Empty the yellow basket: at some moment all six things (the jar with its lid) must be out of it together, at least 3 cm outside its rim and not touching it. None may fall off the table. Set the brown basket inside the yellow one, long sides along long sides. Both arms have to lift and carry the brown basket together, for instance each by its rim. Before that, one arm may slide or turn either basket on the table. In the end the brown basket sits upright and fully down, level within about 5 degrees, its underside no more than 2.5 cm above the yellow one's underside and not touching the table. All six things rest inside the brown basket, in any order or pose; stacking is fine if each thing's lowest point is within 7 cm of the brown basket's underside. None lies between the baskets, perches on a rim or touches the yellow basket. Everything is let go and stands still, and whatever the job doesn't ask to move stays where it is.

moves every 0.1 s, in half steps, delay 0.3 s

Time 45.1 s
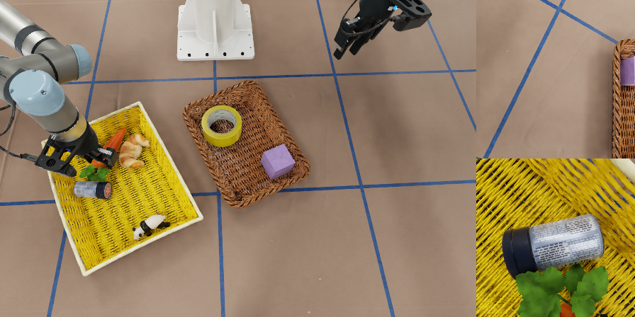C565 R406696332500600500404500528056 L564645387479597488416476451056

R500502500500500500460
R500500500500500500463
R500474500500500500463
R500450500500500500463
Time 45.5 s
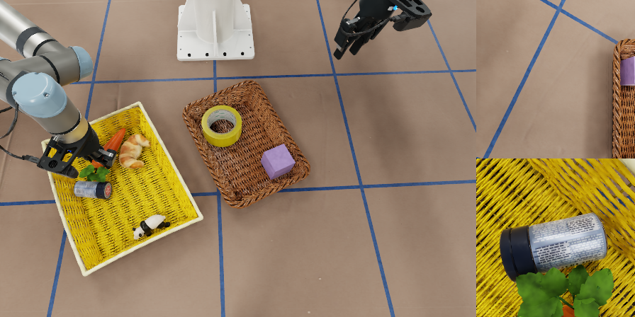C565 R406697332499600500404499527037 L564645387479597488416476451056

R510406501500498500490
R516370503500496500490
R547356511500486500490
R579350517500478498490
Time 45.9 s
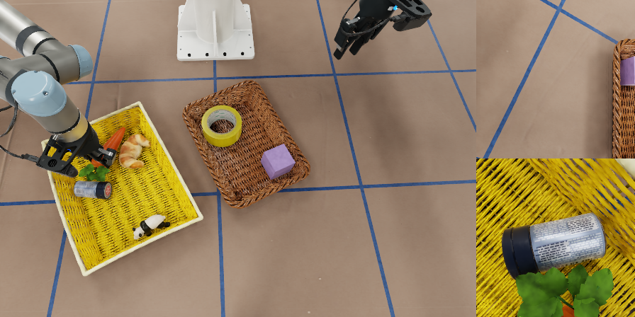C565 R406695332499600500404499527037 L564645387479597488416476451056

R605354523500472498490
R587390520500476498490
R595396522500474498490
R585410520500478500490
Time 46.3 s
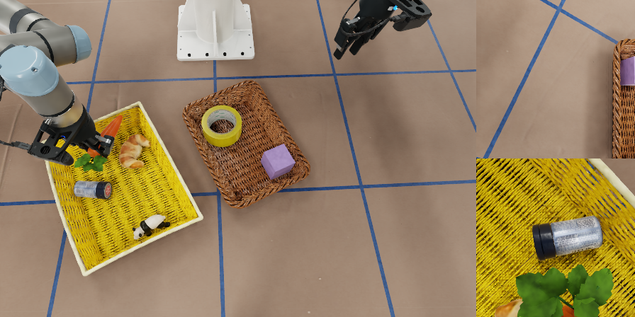C565 R410682333499600500403499524037 L564645387479597488416476451056

R583418520500482500490
R563440516500486500490
R541460511500492500490
R524476506
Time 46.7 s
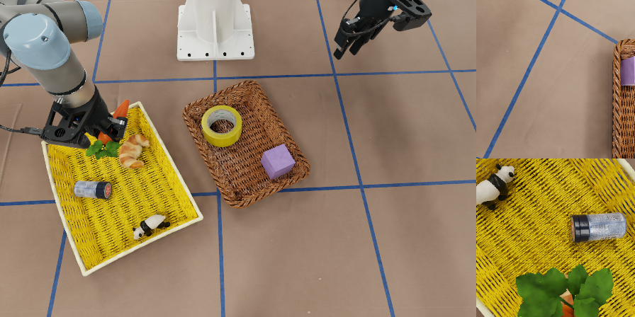C565 R421668335500600500401499514037 L564645387479597488416476451056

R512488503
R506492502
R504496500
R502496500
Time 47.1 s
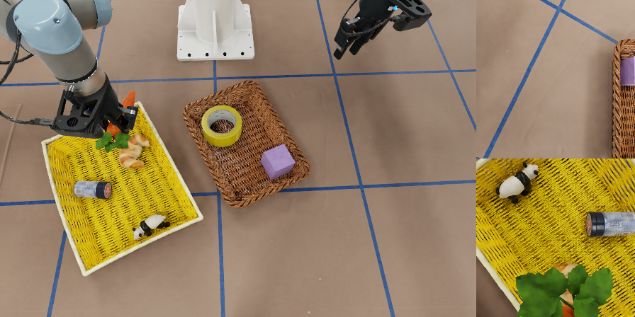C565 R428661337499600500400499509037 L564645387479597488416476451056

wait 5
R520506499500496500490
R568526497500490500490
R640552500500480500490
R722580509500470502490
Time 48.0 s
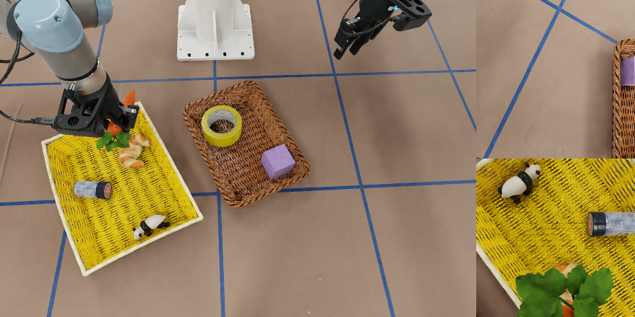C565 R429660337499600500400499508036 L564645387479597488416476451056

R696570511500472502490
R750578531500466502490
R690556529500474500490
R741562554500468500490
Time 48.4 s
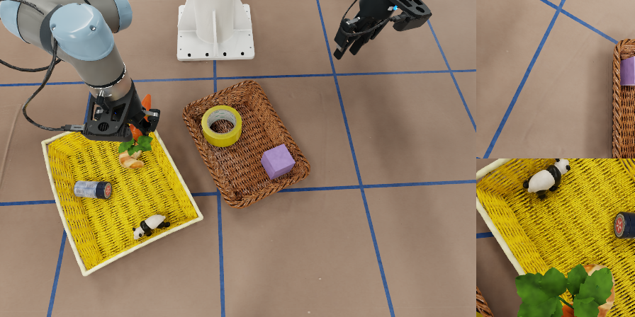C565 R443665337499600500400499501036 L564645387479597488416476451056

R779558581500464498490
R730546572500470500490
R744538593500468498490
R726528598500470498490
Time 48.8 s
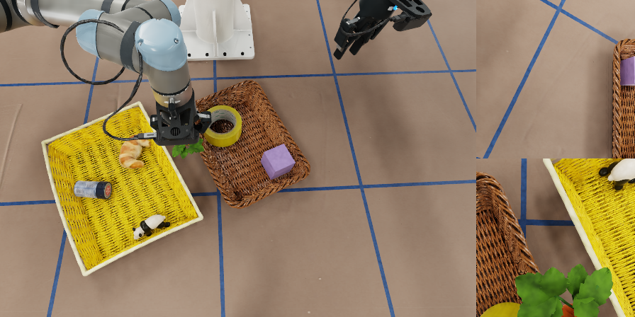C565 R470673340499600500401499488036 L564645387479597488416476451056

R688520589500476498490
R636512565500482498490
R583508542500490500490
R545504523
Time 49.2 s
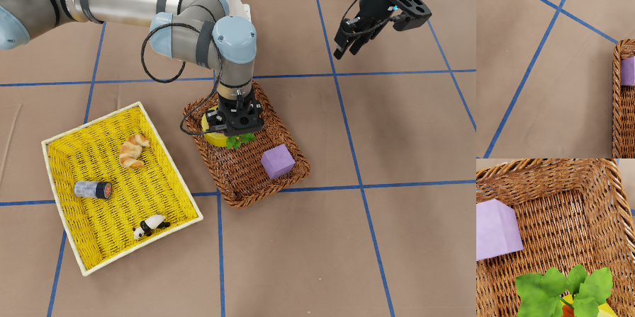C565 R499678350500600500403500475036 L564645387479597488416476451056

R521504511
R510504507
R504502504
R502502502
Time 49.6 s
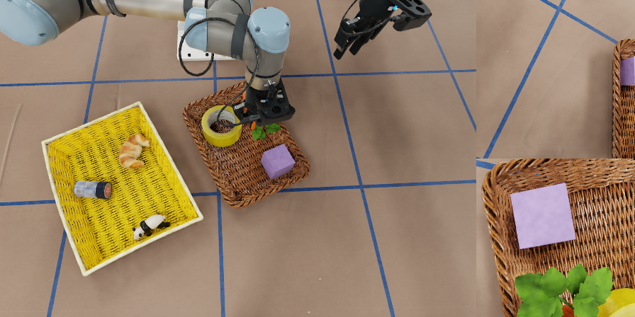C565 R512679356500600500405500470036 L564645387479597488416476451056

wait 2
R502514502
R502526502
R502538502
R502546502
R500540502
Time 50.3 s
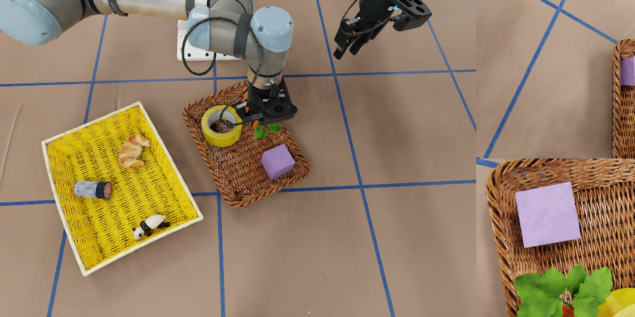C565 R513679357500600500405500469036 L564645387479597488416476451056

R500544502
R498546502
R496550502
R496554502
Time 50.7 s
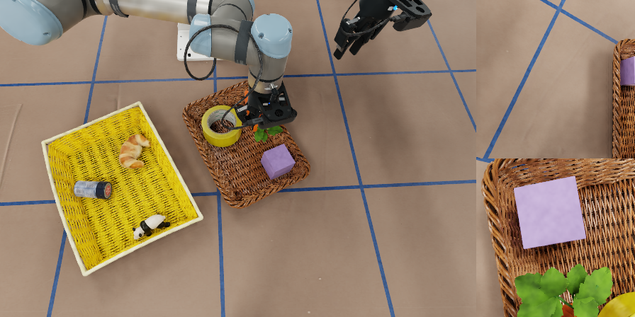C565 R514684357500600500405500469036 L564645387479597488416476451056

R494552500
R494548500
R494544500
R494540502
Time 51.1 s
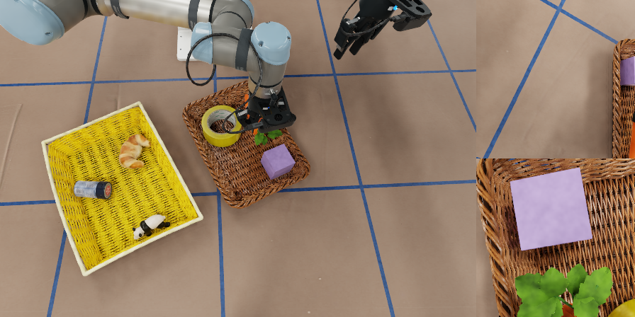C565 R514688357500600500405500469036 L564645387479597488416476451056

R494536502
R494528502
R494520502
R494514500500500500518
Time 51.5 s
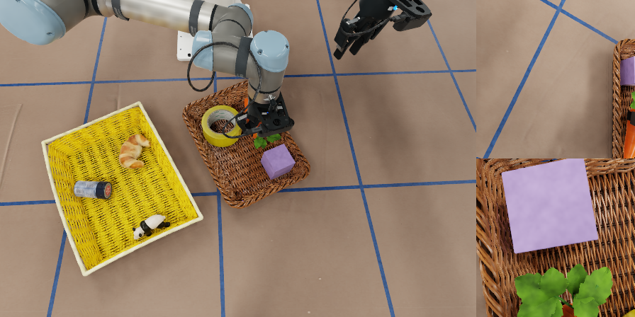C565 R514693357500600500405500469036 L564645387479597488416476451056

R494512500500500500518
R494510500500500500518
R494508500500500500518
R494486502500500500518
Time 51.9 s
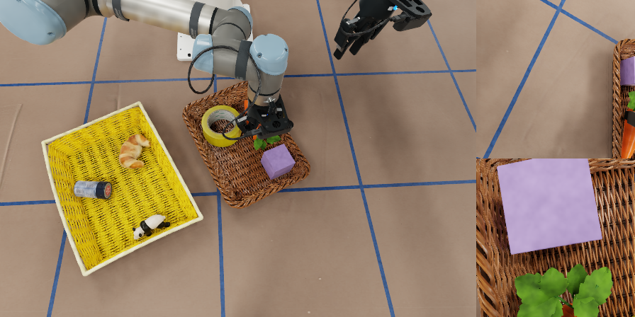C565 R514695357500600500405500469036 L564645387479597488416476451056

R494462502
R488430493500508500500
R481404485500516502500
R468400472500530502500
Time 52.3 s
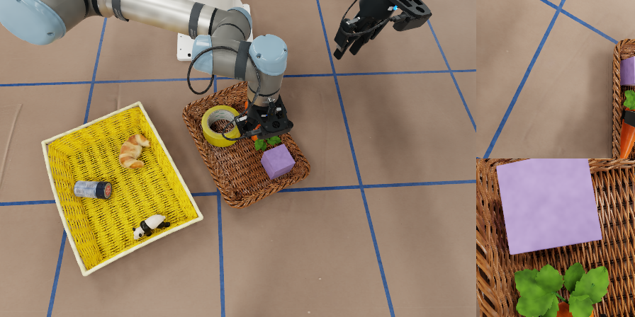C565 R514695357501600500405501469054 L564645387479597488416476451056

R457404461500542502500
R453420459500542500500
R455436459500538500500
R464458469502528500500
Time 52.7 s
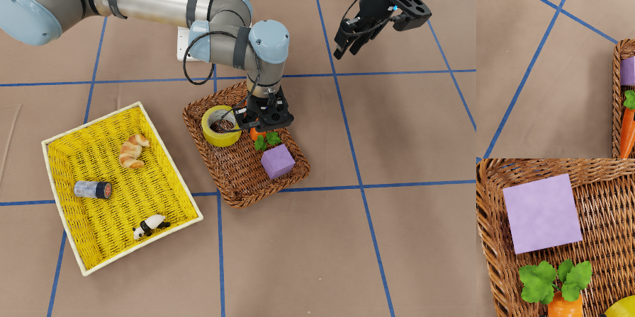C565 R513685356500600500403500474054 L564645387479597488416476451056

R475476478502518500500
R483488487502510500500
R488496493
R492500495
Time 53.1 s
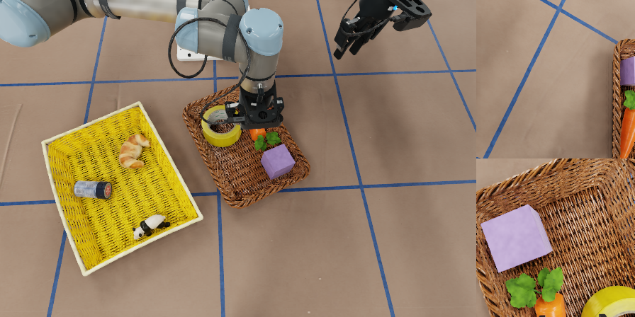C565 R508676352500600500401500489054 L564645387479597488416476451056

R494502498
R494504498
R494504500
R494504498
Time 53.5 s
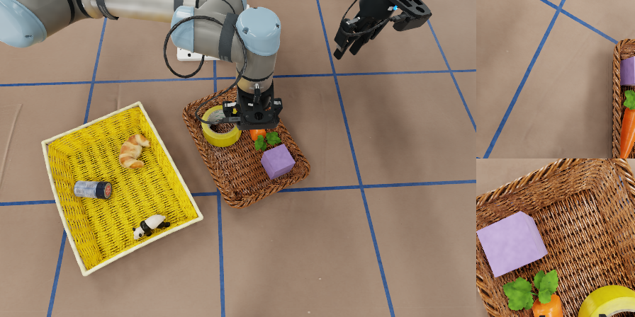C565 R507675350501600500400501493054 L564645387479597488416476451056

R494504500
R496502500
R496502500
R496502500
R496502500
R496502500
R496502498
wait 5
R495502490500504500500
R475508462500518502500
R443514422500538502500
R404518375500562502500
R365520332498582502500
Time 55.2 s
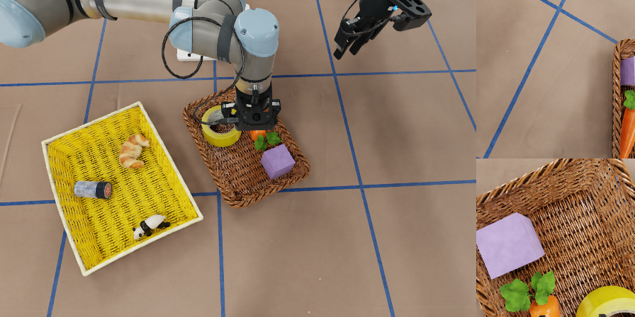C565 R506675350500600500400500493054 L564645387479597488416476451056

R331518302498600502500
R361514340498582502500
R341508331500590502500
R327504328500594500500
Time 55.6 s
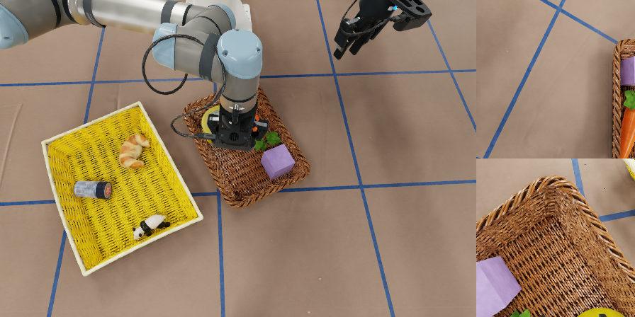C565 R498676339500600500401500511054 L564645387479597488416476451056

R308498321500600500500
R347496359500580498500
R350494372500576498500
R367492393500566498500
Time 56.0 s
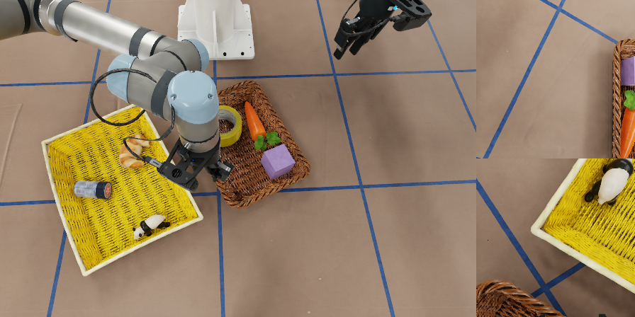C565 R480678318499600500412499547054 L564645387479597488416476451056

R392492414500554498500
R424494441500538500500
R452496465500522500500
R475498482500512500500
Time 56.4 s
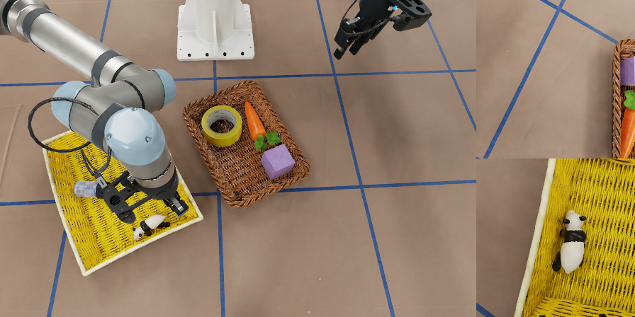C565 R458677299500600500436500577054 L564645387479597488416476451056

R489500491
R494500496
hold
hold
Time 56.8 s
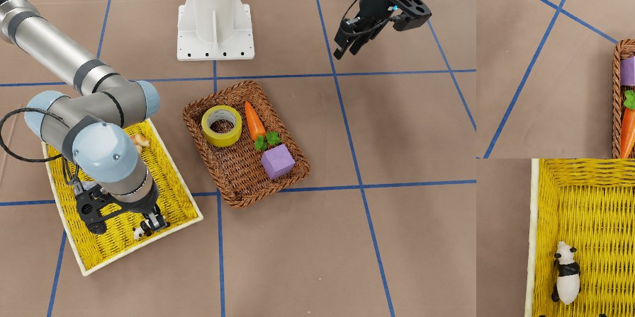C565 R451677293500600500446500584054 L564645387479597488416476451056

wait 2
R490508499500496500500
R480514497500494500500
R470520496500492500500
R464522494498490500500
R470520496498492500500
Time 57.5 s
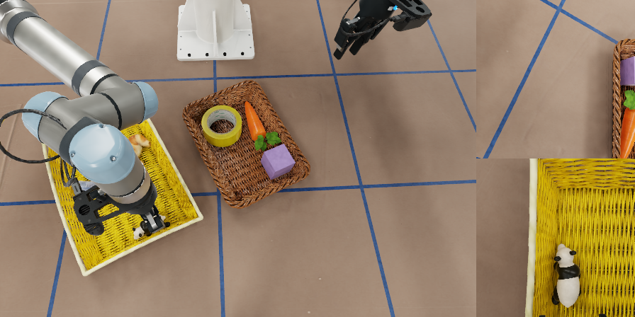C565 R450677293500600500447500585054 L564645387479597488416476451056

R476526496500492500500
R482530497500492500500
R486536497500492500500
R484542497500492500500
